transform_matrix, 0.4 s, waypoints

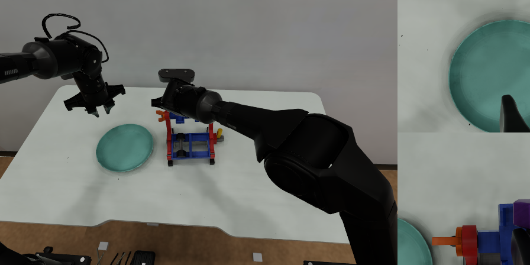R 440 74 194, 62 11 -77, 12 -99 -5, 8. L 393 292 204, 16 22 -96, 57 -82 -10, 23. Camera 10 -9 658, 58 3 -82, 6 -100 0
right matrix: 0.774 0.117 0.623 0.440 0.057 -0.992 0.115 0.074 0.631 -0.053 -0.774 0.194; gripper: 0.008
left matrix: 0.808 0.566 0.161 0.393 0.529 -0.818 0.225 0.292 0.259 -0.097 -0.961 0.204; gripper: 0.023

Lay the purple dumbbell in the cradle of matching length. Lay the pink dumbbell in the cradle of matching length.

right matrix: 0.777 0.121 0.617 0.441 0.067 -0.992 0.109 0.073 0.625 -0.043 -0.779 0.181; gripper: 0.000
left matrix: 0.810 0.564 0.161 0.389 0.526 -0.820 0.228 0.293 0.261 -0.100 -0.960 0.204
